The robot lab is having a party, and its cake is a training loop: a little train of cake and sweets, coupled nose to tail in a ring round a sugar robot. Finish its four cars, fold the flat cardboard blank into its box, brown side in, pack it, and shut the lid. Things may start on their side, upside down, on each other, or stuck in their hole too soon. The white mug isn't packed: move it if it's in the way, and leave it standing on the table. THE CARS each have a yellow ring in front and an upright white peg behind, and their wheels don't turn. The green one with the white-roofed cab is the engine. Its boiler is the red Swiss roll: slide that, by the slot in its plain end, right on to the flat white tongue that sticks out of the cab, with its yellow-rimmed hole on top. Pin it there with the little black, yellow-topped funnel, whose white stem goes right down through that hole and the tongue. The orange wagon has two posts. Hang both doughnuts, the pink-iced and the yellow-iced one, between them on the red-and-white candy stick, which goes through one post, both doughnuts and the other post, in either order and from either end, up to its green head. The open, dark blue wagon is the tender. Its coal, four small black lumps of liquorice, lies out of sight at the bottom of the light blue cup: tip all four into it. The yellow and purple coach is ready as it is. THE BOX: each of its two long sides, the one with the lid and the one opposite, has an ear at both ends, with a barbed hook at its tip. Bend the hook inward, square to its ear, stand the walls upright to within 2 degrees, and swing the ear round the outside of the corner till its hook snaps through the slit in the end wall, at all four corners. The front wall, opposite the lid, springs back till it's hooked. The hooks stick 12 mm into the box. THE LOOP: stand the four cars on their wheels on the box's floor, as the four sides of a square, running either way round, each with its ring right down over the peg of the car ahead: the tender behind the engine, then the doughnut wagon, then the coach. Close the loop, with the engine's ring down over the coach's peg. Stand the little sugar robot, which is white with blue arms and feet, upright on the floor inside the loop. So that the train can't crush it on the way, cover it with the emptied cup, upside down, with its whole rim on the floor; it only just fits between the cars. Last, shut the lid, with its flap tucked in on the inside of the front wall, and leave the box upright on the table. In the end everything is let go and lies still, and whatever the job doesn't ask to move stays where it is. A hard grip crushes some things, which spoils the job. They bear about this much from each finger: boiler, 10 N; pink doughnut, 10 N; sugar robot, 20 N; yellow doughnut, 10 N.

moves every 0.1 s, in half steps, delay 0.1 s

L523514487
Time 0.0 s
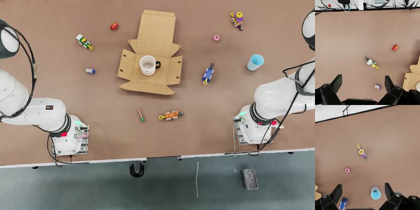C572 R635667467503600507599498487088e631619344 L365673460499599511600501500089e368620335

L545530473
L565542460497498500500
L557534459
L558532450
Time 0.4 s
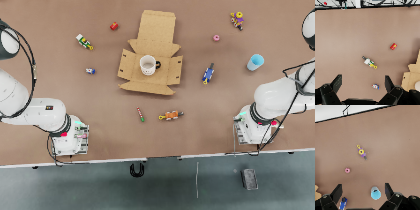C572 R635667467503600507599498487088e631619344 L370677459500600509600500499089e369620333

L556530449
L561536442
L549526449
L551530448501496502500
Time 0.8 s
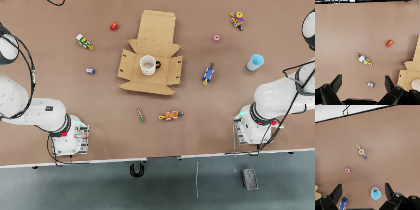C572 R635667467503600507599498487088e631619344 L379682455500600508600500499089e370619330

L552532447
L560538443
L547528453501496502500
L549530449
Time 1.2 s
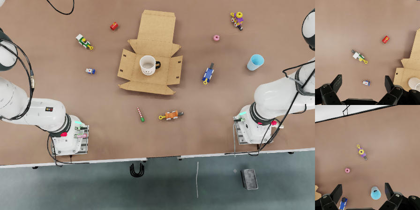C572 R635667467503600507599498487088e631619344 L389689449501600507600499500089e371617325

L552530450501496502500
L560536446
L547526453
L549528452501496502500
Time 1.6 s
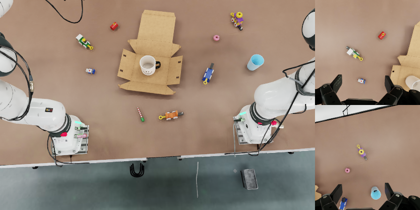C572 R635667467503600507599498487088e631619344 L398695443500600506600499501089e372616322

L550530451
L559534449501496502500
L547526456
L550528454501496502500
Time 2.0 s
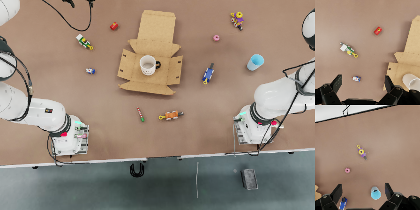C572 R635667467503600507599498487088e631619344 L406701438500600505600500501089e374616319

L552528452
L559534449501496502500
L545524457
L547526456500496500500
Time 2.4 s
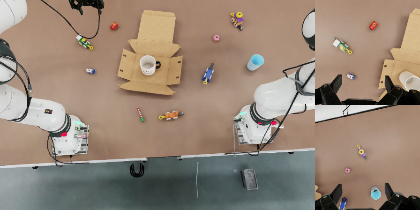C572 R635667467503600507599498487088e631619344 L415706432500600504600500502089e375616318

L550528456
L559534452
L549526459
L553528457
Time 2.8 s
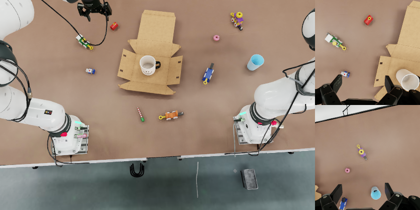C572 R635667467503600507599498487088e631619344 L422711428499600504600501503089e376616318

L555530457502494499500
L562536452
L551528461
L553532461499496498500
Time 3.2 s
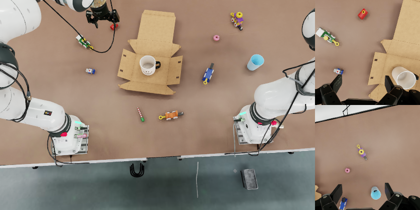C572 R635667467503600507599498487088e631619344 L432717421499600504600501504089e377616317

L556534461
L567542459
L555534467
L558538467
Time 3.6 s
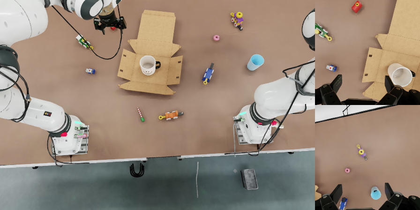C572 R635667467503600507599498487088e631619344 L439721416499600503600501504089e378616317

L560540466499496498500
L567544463
L554536471
L557538469498496501500
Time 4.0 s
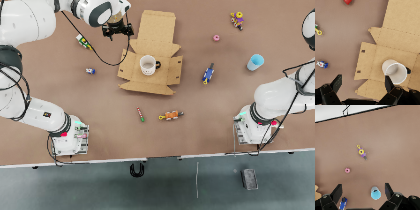C572 R635667467503600507599498487088e631619344 L448727411500600502600500505089e380617319

L558540470
L561542468
L552534475
L547532479501498502500
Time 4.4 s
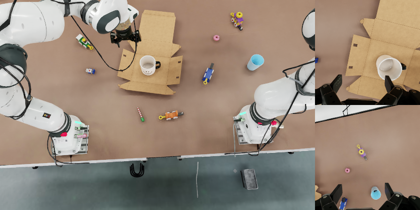C572 R635667467503600507599498487088e631619344 L457733405501600500600499506089e383618322

L539526485
L535522490
L532518493
L529514495
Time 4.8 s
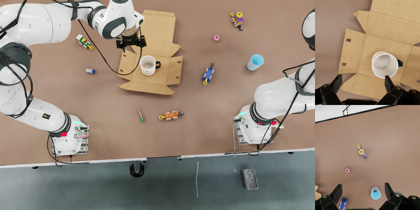C572 R635667467503600507599498487088e631619344 L464738400501600500600499507089e385619325

L524512499
L523508500
L521508501501498502500
L521508501
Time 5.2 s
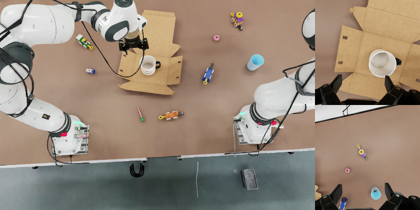C572 R635667467503600507599498487088e631619344 L466740398501600500600499507089e386619326

L522508503
L519506505
L515502506
L512500509
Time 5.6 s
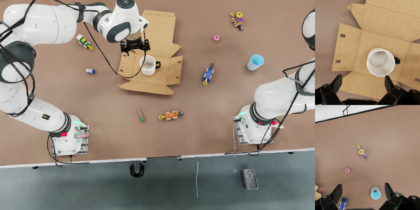C572 R635667467503600507599498487088e631619344 L468742397501600499600499507089e387620327

L509498508
L507498509
L507498509
L508498507
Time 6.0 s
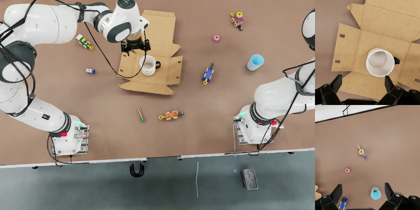C572 R635667467503600507599498487088e631619344 L469742397501600499600499507089e387620327

L506500505
hold
hold
hold
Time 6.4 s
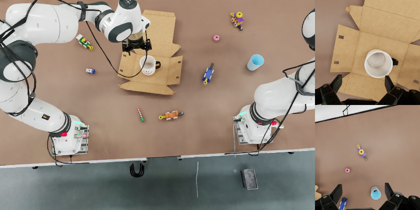C572 R635667467503600507599498487088e631619344 L470742398501600500600499507089e388621328

L497498500
L494498499
L494498499
L494498499
L494498499
L496498498
L496498498
L496498498
L498498497
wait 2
L499528498500500500460
L500556497500500500460
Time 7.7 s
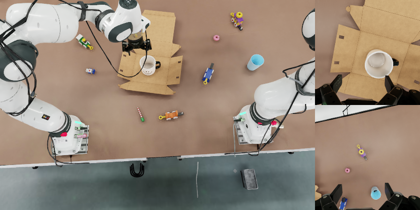C572 R635667467503600507599498487088e631619344 L470742398500600500600500508089e388621328

L500572497500500500460
L506592498500500500464
L509596498500500497480
L512590499500500497486
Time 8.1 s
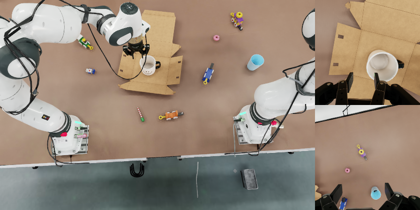C572 R635667467503600507599498487088e631619344 L468750398499600500600501507041e390622332

L510570500
L508556501
L508546501
L507540502
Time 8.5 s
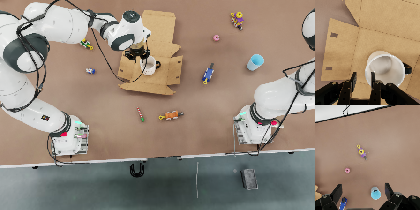C572 R635667467503600507599498487088e631619344 L469759397499600499600501507034e392625337

L507536499
L507534499
L507528499
L507526499
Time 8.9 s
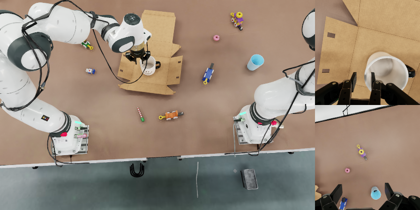C572 R635667467503600507599498487088e631619344 L469764398499600500600501507034e394627339

L506528501
L506528501
L506528498
L506524498
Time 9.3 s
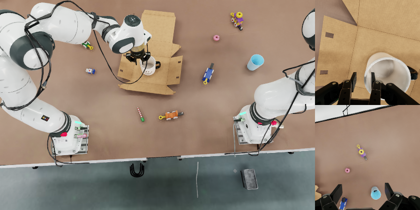C572 R635667467503600507599498487088e631619344 L469766398499600500600501507034e394628340

L506518498
L506514498
L506512501
L504510499
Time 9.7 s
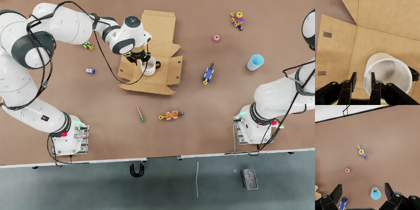C572 R635667467503600507599498487088e631619344 L469767398499600500600501507034e395628341

L502508499
L502504499
hold
hold
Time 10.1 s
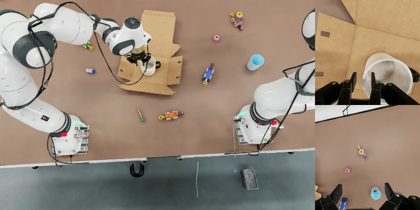C572 R635667467503600507599498487088e631619344 L470769397500600500600500507034e395629342

hold
L500498500500500500466
L500498500500500500466
L500498500500500500468
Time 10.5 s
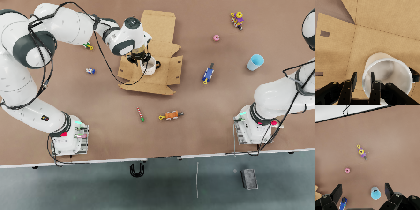C572 R635667467503600507599498487088e631619344 L470769397500600500600500507024e395629342

L500498500500500500485
L496500498498500501492
L496500498498500501492
L496500498498500501492
L496500498
L496500498
L496500498
L496500498
L496500498
L496500498
L496500498
L496500498
L496500498
L496502498
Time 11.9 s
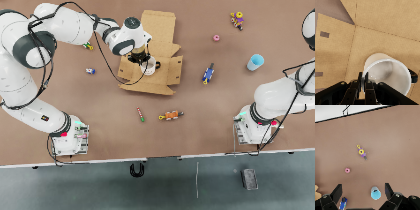C572 R635667467503600507599498487088e631619344 L470768398500600500600500507008e395629342

L498502497
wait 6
L499462498
L499420498
L494376499
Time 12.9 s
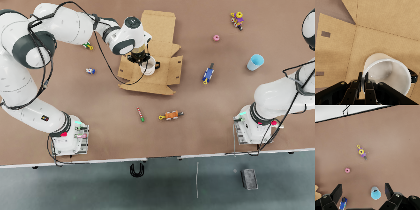C572 R635667467503600507599498487088e631619344 L469768397499600499600501508008e394628341

L499338508
L509358515507500492493
L478368527511498491493
L445382533508494491493
